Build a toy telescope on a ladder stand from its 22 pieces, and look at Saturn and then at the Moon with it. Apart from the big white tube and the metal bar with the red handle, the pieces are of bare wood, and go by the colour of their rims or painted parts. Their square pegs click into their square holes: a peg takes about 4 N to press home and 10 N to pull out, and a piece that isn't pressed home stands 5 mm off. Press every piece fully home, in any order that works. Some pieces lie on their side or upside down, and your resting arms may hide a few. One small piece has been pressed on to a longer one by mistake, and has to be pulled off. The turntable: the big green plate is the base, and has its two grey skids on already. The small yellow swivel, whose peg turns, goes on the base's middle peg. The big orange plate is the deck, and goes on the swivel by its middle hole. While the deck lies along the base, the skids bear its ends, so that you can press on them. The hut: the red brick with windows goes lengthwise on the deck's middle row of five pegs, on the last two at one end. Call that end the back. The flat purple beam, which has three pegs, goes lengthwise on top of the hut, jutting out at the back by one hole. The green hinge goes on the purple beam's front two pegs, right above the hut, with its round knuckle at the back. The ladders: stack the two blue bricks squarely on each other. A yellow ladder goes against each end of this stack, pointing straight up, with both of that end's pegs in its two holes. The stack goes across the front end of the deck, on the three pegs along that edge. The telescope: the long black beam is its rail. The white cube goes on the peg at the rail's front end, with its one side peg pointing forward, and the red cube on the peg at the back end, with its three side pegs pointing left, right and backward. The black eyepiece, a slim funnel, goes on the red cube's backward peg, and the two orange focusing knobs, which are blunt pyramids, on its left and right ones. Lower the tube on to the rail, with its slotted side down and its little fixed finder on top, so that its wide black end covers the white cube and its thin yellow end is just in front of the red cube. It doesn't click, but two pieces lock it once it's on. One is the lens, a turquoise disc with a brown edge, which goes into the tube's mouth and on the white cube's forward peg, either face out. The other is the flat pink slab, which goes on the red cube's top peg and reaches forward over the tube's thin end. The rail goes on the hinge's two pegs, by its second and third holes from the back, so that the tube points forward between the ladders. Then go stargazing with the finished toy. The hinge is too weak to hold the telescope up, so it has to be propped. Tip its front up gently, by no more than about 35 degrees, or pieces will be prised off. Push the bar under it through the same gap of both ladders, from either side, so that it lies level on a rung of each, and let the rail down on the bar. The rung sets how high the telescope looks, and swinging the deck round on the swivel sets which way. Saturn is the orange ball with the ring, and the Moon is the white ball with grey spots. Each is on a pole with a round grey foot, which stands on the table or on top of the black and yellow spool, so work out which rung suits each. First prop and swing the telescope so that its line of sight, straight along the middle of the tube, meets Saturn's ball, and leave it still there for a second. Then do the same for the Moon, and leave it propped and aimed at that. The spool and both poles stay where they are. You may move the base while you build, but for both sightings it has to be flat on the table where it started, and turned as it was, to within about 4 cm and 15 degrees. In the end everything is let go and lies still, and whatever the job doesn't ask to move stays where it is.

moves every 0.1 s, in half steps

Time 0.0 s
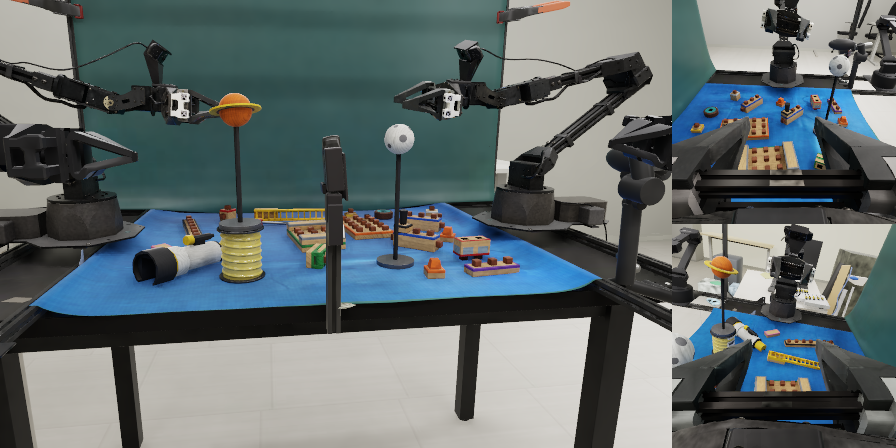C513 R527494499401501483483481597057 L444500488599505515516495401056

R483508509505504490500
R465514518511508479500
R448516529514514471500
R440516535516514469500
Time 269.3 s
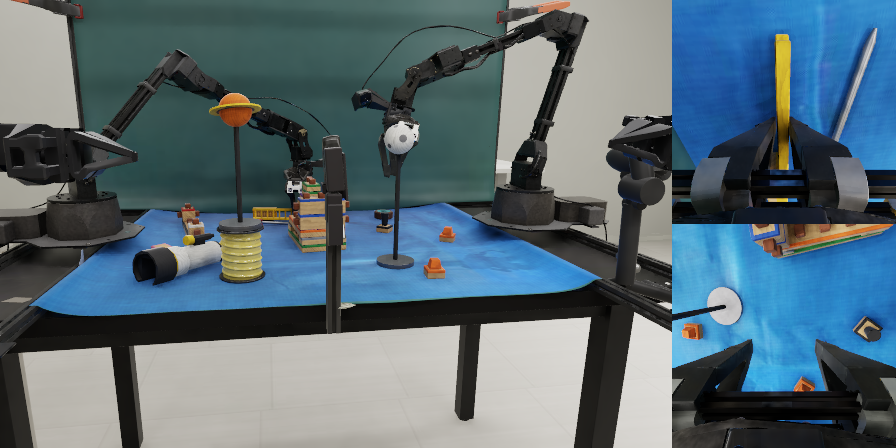C513 R523533500472594478491520598055 L469568558499600499506499400006

R476492491480522535500 L535418510511484487495
R474490493482524533500 L555414513517478479495
R472490496482526531500 L568420510517474475495
R472488498482528531500 L574422508518474471495
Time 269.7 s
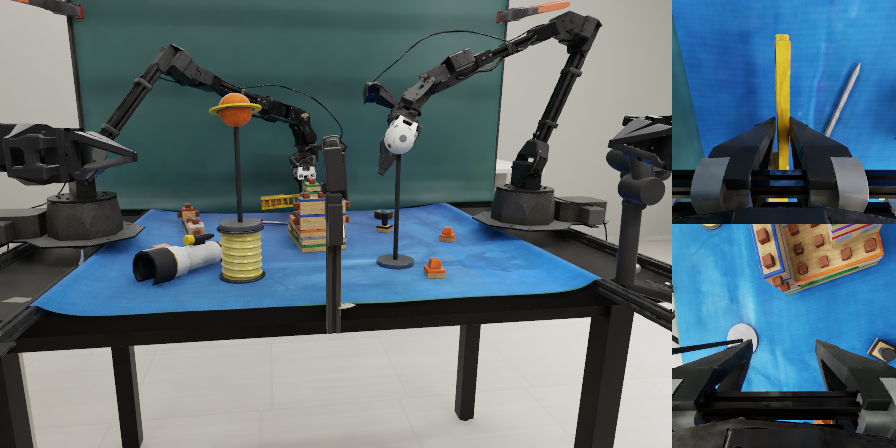C513 R518531499450583474500529596055 L476558559508600506521504402006

R472486502482528531500 L572422508518472469495
R474484507484530529500 L570420506516472469495
R475484509484532527500 L572418504514472467495
R479484513485534525500 L570412504512474465495
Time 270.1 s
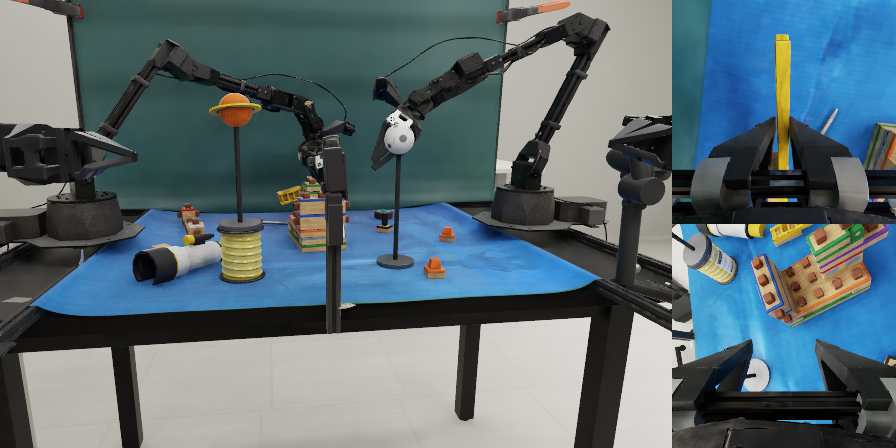C513 R514527501431569479511539591055 L487549560522596515540505408006

R481484511483534525500 L568412502512474465495
R485484513483532523500 L566408500510474465495
R487488515483534523500 L566404496508474462495
R491488522485536521500 L564402494506476462495
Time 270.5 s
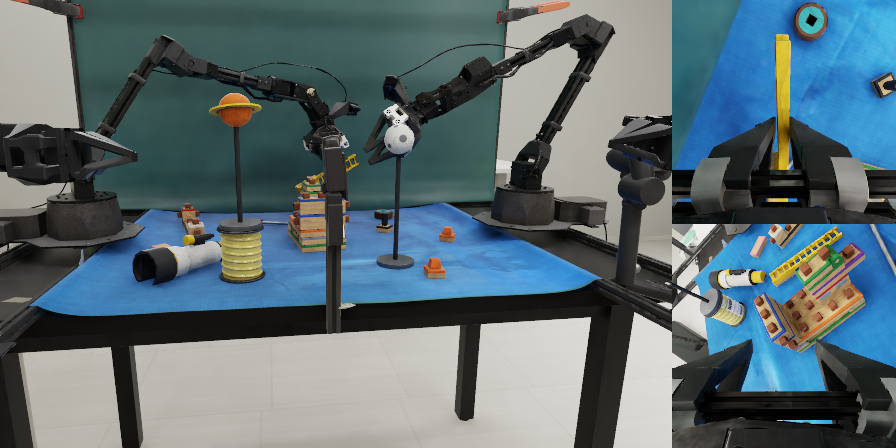C513 R511523504418555488523551583055 L497538559536590522556498417006

R495488524485536521500 L562400493506478460495
R496488528487536519500 L561398489504478460495
R498490530489536517500 L559394489504478460495
R502494532491536518500 L555394487502480460495
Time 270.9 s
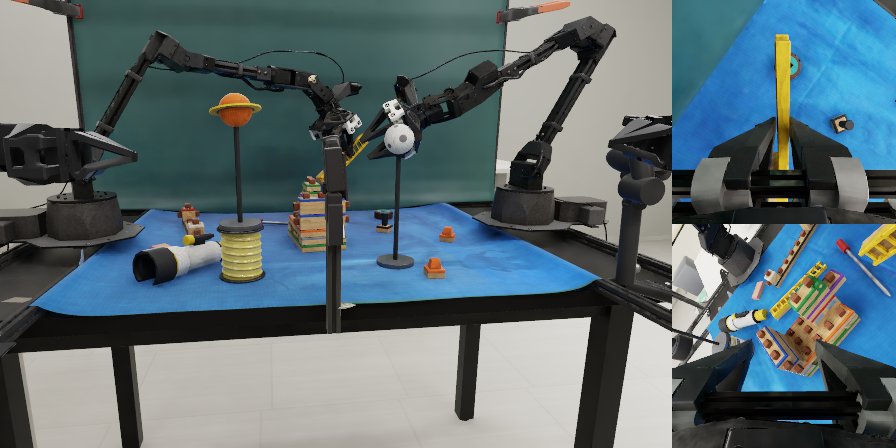C513 R510519510410543504533562571055 L506526557550582528566484427006

R504496534491538516500 L553394485500482460495
R508498537493538516500 L535418490502488472495
R510500539493538514500 L518444495505496484495
R514504537495540512500 L510460501506500492495
